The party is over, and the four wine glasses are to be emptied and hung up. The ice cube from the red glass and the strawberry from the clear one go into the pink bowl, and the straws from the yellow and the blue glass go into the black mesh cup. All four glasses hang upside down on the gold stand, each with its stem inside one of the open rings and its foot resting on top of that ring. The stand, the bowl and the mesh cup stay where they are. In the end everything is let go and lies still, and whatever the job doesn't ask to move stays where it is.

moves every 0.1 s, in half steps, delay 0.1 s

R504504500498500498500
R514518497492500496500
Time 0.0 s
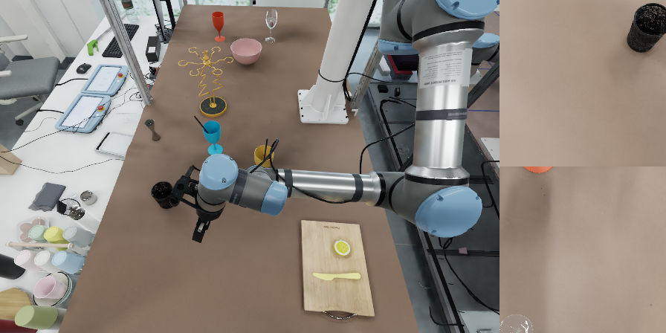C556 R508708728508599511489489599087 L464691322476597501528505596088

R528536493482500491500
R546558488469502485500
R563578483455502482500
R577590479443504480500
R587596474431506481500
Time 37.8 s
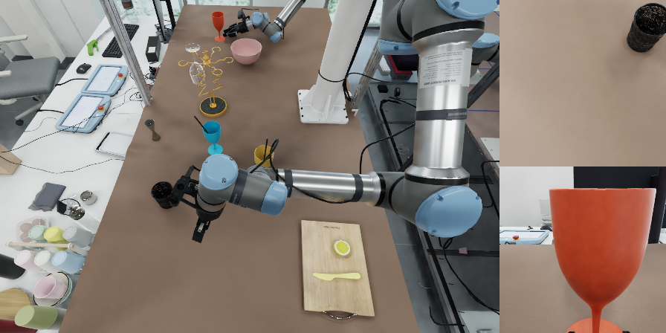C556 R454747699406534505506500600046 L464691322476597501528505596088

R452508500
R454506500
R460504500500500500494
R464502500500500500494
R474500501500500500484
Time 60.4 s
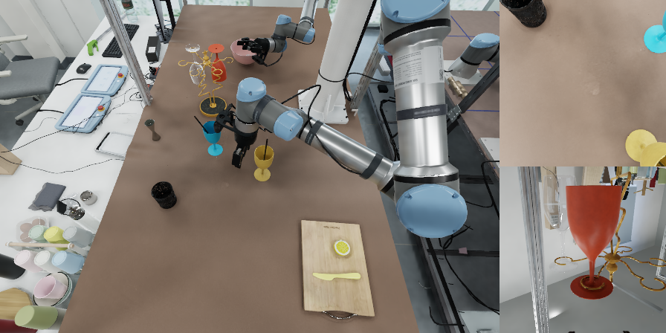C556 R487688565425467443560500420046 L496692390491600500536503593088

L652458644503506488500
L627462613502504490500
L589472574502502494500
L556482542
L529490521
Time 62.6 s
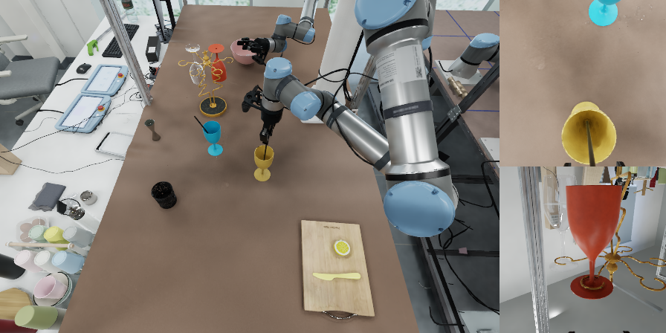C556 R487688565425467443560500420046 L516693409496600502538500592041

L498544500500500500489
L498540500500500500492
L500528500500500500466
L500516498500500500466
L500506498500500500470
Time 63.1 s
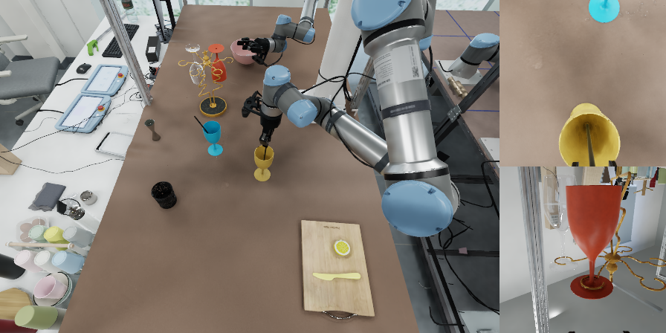C556 R487688565425467443560500420046 L516700409496600502538500592026

L500500498500500500474
L500494498500500500483
L500490498500500500493
L500482498500500500493
L498476498500498500493
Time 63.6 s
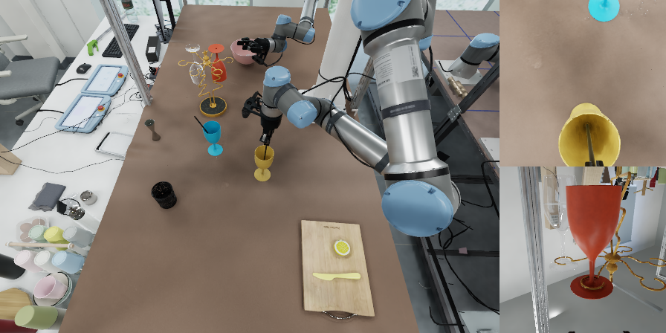C556 R487688565425467443560500420046 L516700409496600502539500592007

L498434500
L496396500498498498493
L494360502
L494338502
L496326500
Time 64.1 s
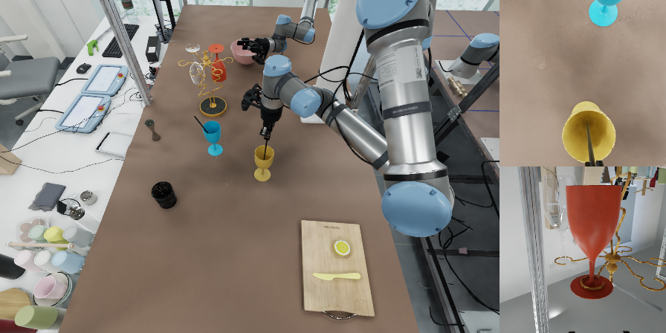C556 R487688565425467443560500420046 L516689409497600501538500592007

L498320500
L498360500
L500402498
L500444498
L500470498
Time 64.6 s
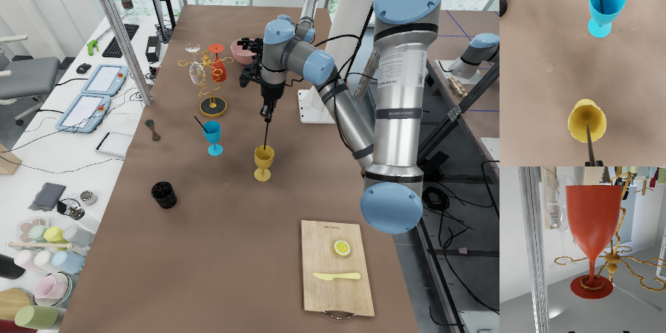C556 R487688565425467443560500420046 L515667409497600501538500592007

L500486500
L500492500
L500496500
hold
hold
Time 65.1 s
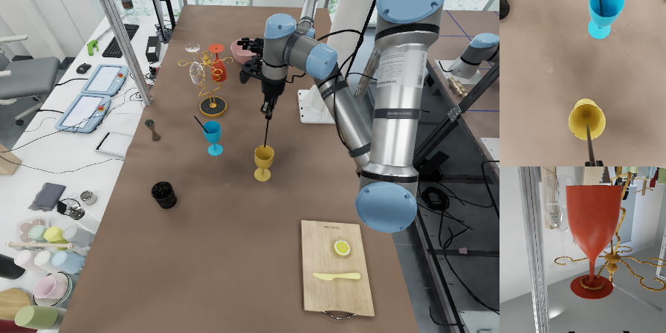C556 R487688565425467443560500420046 L515664409497600501538500593007

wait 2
L490506500
L464516498500498502493
L422530495500494504493
L371544490502488508493
L323560482503484514493
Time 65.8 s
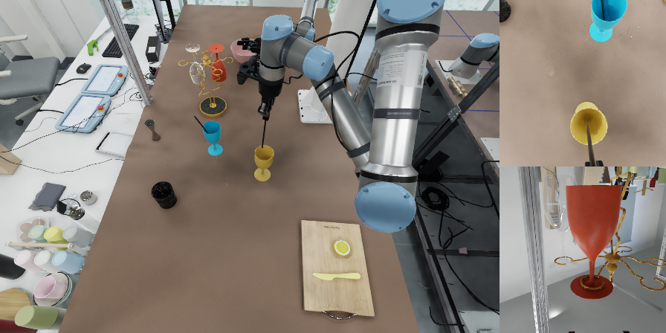C556 R487688565425467443560500420046 L512665409496600501537500593007

L280572469503478518493
L248580453505476522493
L296562459503480518493
L283562443503478518493
L275562428505476520493
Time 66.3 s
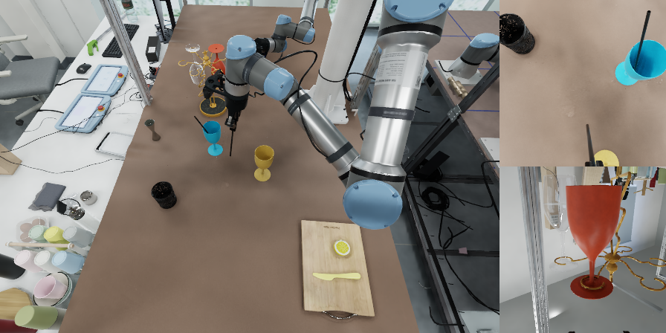C556 R487688565425467443560500420046 L481675405487599502527502596007

L254564409505474522493
L304550422505480518493
L304546410505478518493
L312542402505478518493
L313538394505478518493
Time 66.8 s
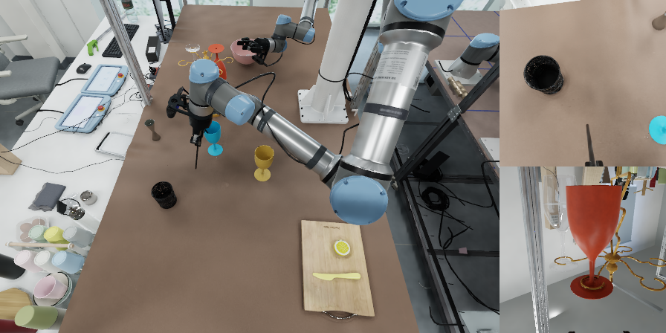C556 R487688565425467443560500420046 L449684394477597502516501599007

L327534393505480518493
L354526404505482516493
L391518425503486512493
L430510449502492508493
L459506470500494506493
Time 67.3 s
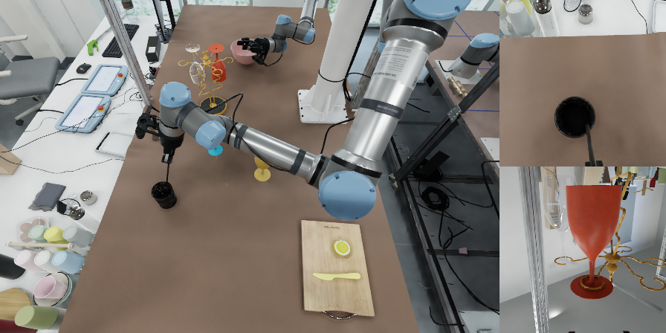C556 R487688565425467443560500420046 L426689379469595502506500600007

L479502485
L490500492
L494500496
L496498498
hold
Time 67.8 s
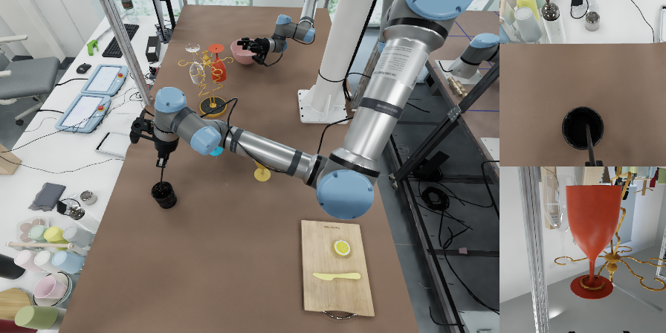C556 R487688565425467443560500420046 L422689376467594501504500600007

hold
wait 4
L500514500
L498526500
L498536500
L498546502
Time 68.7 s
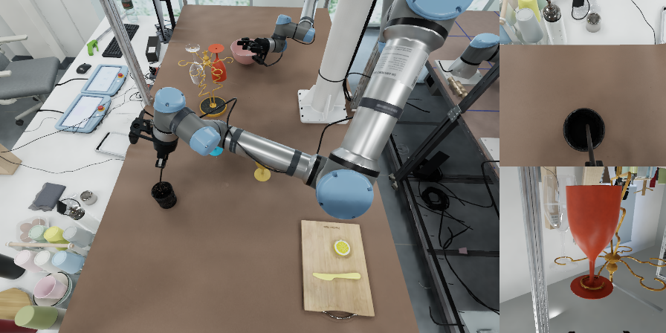C556 R487688565425467443560500420046 L421690376467594501504500600007

L498552504
L500548502
L498550502
L498550502
L498552502
